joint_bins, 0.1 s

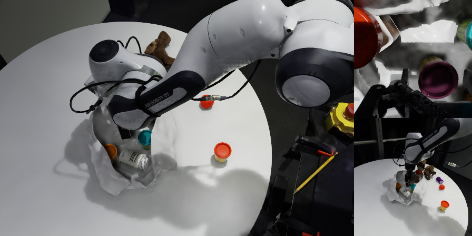R joints -3 61 6 -76 -7 136 -27, 720 27 48, -3 1 -100, -54 84 2, 72. Camera 391 425 972, 18 -46 -87, -93 -37 0

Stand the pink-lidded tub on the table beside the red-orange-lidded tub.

128 128 128 128 128 128 128 217
